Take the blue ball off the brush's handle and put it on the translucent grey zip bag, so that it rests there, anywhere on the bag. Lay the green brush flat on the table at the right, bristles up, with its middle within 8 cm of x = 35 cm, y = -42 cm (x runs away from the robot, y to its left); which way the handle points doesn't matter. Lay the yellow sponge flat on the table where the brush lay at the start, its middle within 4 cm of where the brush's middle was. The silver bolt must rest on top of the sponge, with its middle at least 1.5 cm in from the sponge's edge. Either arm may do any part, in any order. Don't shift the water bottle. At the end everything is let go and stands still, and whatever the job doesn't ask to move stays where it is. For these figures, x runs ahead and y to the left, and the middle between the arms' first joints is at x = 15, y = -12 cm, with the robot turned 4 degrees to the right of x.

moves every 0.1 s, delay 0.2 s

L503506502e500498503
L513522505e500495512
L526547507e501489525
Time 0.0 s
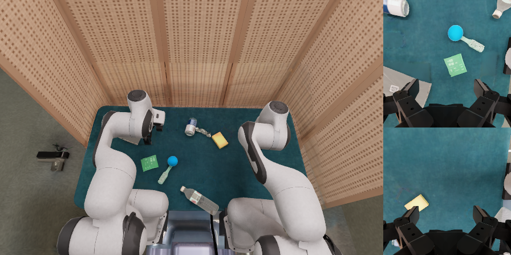C560 R584740365498600502493502400085e575657245 L457741374501600501497501400085e452655256

L541575506e502484541
L551598498e504480556
L553610487496500499500e507479567
L548609476495499499500e510481571
L540597469496498499500e512486567
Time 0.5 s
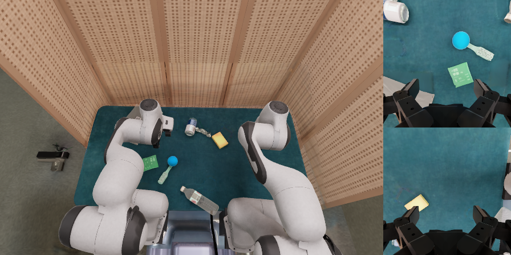C560 R584740365498600502493502400085e575657245 L470762375500600504495504400085e453653265

L529578469497498499500e512490558
L519554475497498499500e509494543
L511531485498498499500e506497526
L506514493
L504506498
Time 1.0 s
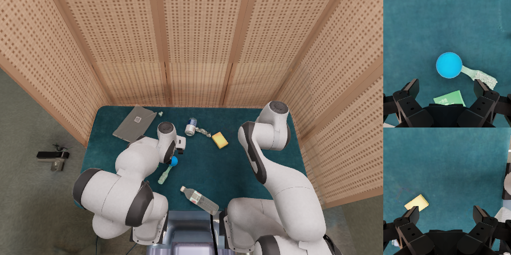C560 R584740365498600502493502400085e575657245 L480789365499600500495500400085e456649281

L504504499
L504504498
L504504498
L503504498
L502504498
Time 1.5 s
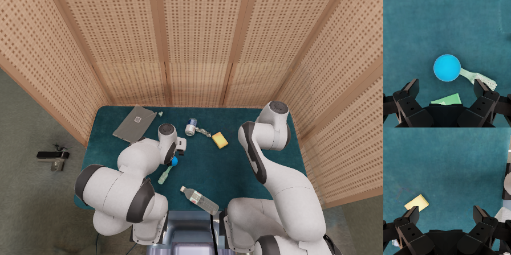C560 R584740365498600502493502400085e575657245 L480790365500600500496500400085e456648284

L501504498
L501504498
L500503499
hold
hold
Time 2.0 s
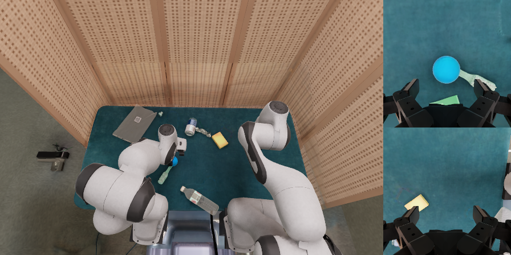C560 R584740365498600502493502400085e575657245 L481791365500600500497500400085e456648284

hold
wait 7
L500513501
L500528501
L499532500
L499541497
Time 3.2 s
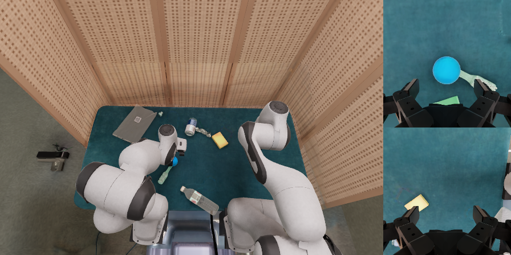C560 R584740365498600502493502400085e575657245 L481793365501600502497502400085e457648290

L498544498
L498541499
L498537500
L499529501
L500521504
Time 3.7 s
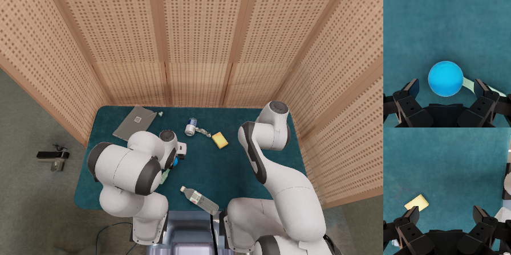C560 R584740365498600502493502400085e575657245 L481806364501600501497501400085e460650303

L500512505
L499506506
L498503506
L497501505
L497501505500501501460
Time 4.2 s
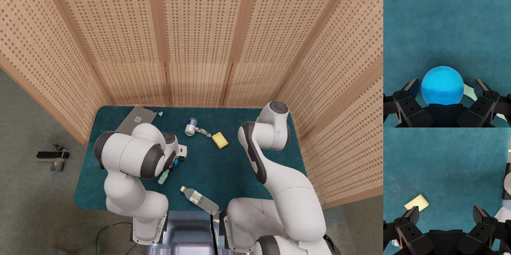C560 R584740365498600502493502400085e575657245 L481810364501600500497500400085e461652313

L497502504500500501460
L498502502500500500460
L499502500499500500460
L500502499499501500460
L501502499499501500460
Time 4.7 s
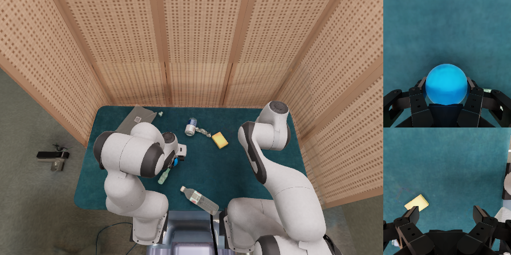C560 R584740365498600502493502400085e575657245 L480810365500600501497501400050e460652313

L501501499499501500460
L501501499500501500460
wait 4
L501494499
L501488499
L500469499
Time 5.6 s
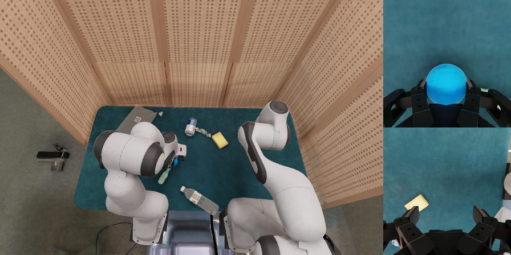C560 R584740365498600502493502400085e575657245 L480811365500600500496500400050e460651312

L499449499
L498431499
L498418500503499500490
L499433498504499500490
L500453495504499499490
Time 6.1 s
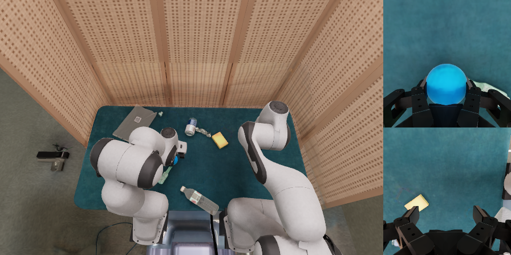C560 R584740365498600502493502400085e575657245 L480800366499600496495496400050e460650301

L501475492503498498490
L501490489501498498490
L500497488500498498490
L501497490500498498490
L501495492
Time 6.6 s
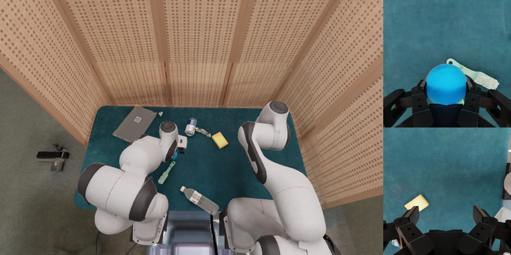C560 R584740365498600502493502400085e575657245 L480789367498600500496500400050e457648284

L500493496
L499493498
L499494499
L499497500
hold
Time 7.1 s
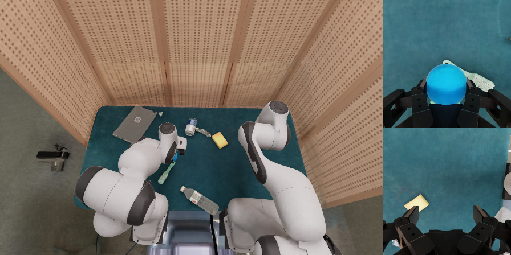C560 R584740365498600502493502400085e575657245 L481788365500600500497500400050e457649281

hold
L500503500
L501503501
L501502501
L501502501
L501502501
L501502501
L501502501
R486506498500496501480 L492502509499497500490
R473513496500492502480 L484502518499494500490
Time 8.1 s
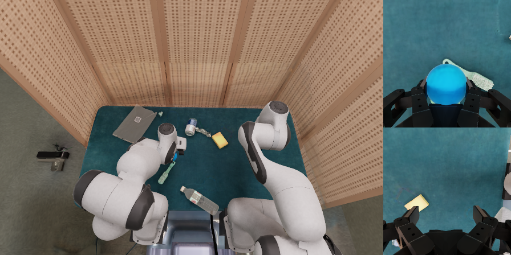C560 R584740365498600502493502400085e576657245 L480788365500600501497501400050e456649280

R460519494500489503483 L475501526499490500490
R464518494500490503500 L478501524500492500490
R462520493500490504500 L476501527500492501490
R461521492500489504500 L475502528500492501490
R456523492500487505500 L471501532500491502490
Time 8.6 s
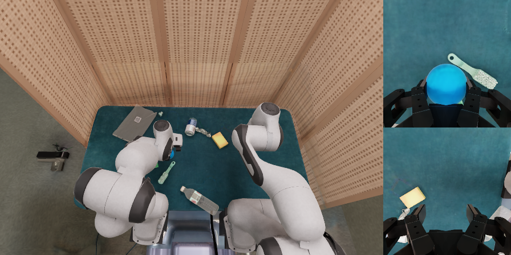C560 R575744364498600501502501400065e578657245 L475788369502600500506500400050e456648284

R465520493500490504500 L477501527501493502490
R464521493500490504500 L475502528501492502490
R462522493499489504500 L475502529501491502490
R456524493499487505500 L471501532501490503490
R465521494498490504500 L476501527501492503490
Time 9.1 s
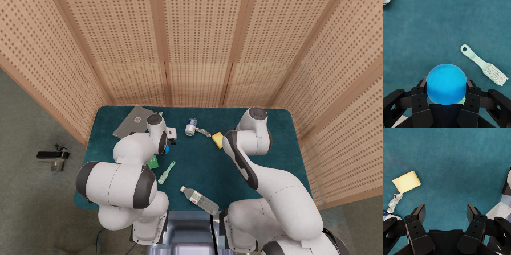C560 R562749362494600501515502401065e580657246 L467788377503600499516499401050e456648290

R463523495498490504500 L475501529501491503490
R461525495498489504500 L474502529500490502490
R456527495497487505500 L471501532500489502490
R465523495497490504500 L476501527500491503490
R464524495497490503500 L475501527500491503490
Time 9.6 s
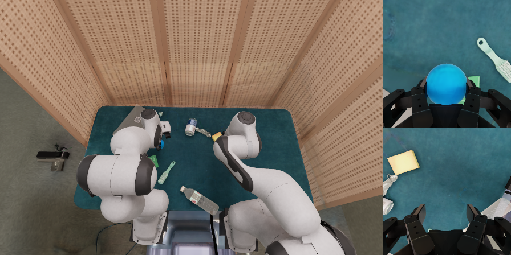C560 R549755360491600500528503404065e582655249 L459788385503600500527499404050e455648297

R461525495497489504500 L474501528500490503490
R455527494497487504500 L471500531500489503490
R464523495497490503500 L475500525500491503490
R463524495497490503500 L474500526500491503490
R461524495496489504500 L473500527499491503490
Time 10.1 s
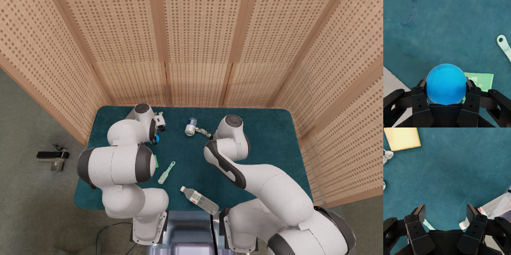C560 R535762357488599497541502409065e583652257 L450788394502600501539500408050e453650305

R455524495496488504500 L470499530499489503490
R463520497496490503500 L475499525499492502490
R460521498496490503500 L474499526499491502490
R457522498496489504500 L473500527499490503490
R452524497496487504500 L470499530499489503490
